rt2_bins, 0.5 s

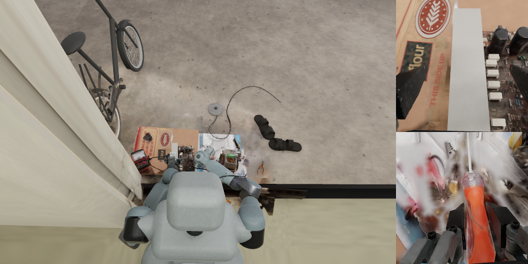R 565 -108 22, 40 -25 -88, -60 -80 -4, 26. L 534 157 119, 77 6 -64, 8 -100 0, 86. Camera -119 9 1451, 54 -1 -84, 2 -100 3

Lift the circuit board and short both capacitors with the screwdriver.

0 127 129 148 128 128 128 255 128 128 128 128 128 128 40
